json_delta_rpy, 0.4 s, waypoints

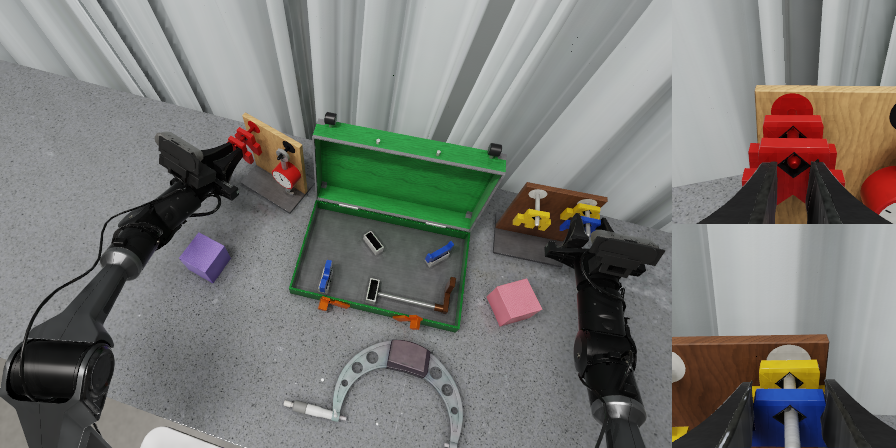R 594 -301 161, 98 6 -17, 6 -100 0, 35. L 563 340 149, 94 -30 -17, -30 -95 2, 19. Camera 156 12 807, 43 13 -89, 29 -96 0

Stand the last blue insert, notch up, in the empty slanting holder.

{"right": {"position": {"x": -68.0, "y": -3.7, "z": 2.5}, "rotation": {"roll": -0.1, "pitch": 0.1, "yaw": 0.0}, "grip": 0.20}, "left": {"position": {"x": 7.9, "y": -3.0, "z": 2.3}, "rotation": {"roll": 0.6, "pitch": -0.5, "yaw": -0.2}, "grip": 0.18}}
